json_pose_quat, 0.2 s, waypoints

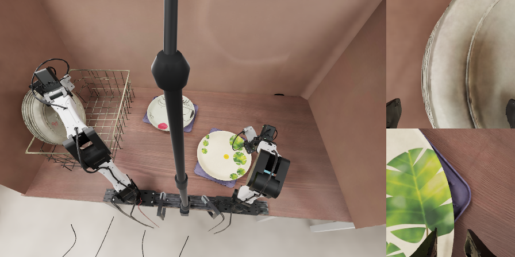R 329 -321 63, 53 11 -84, 47 -87 18, 21. L 339 655 342, 33 81 -48, -21 -43 -88, 89. Camera -180 -30 964, 54 2 -84, 8 -100 2
{"right": {"position": [0.329, -0.321, 0.063], "rotation": [0.020, 0.924, 0.259, 0.280], "gripper": 0.021}, "left": {"position": [0.339, 0.655, 0.342], "rotation": [0.502, -0.841, 0.180, -0.091], "gripper": 0.089}}

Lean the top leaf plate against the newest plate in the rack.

{"right": {"rotation": [0.019, 0.924, 0.259, 0.280], "gripper": 0.020}, "left": {"position": [0.343, 0.654, 0.350], "rotation": [0.511, -0.828, 0.199, -0.116], "gripper": 0.090}}
